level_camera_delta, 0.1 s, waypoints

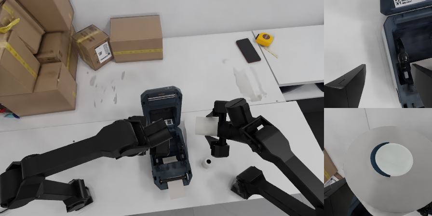R 165 675 292, -43 77 47, -6 50 -86, 64. L -70 661 217, 5 95 32, 100 -4 -5, 49. Camera 851, 0 88 48, 100 1 0

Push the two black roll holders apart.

R492500494500500500485 L497500500504504499501
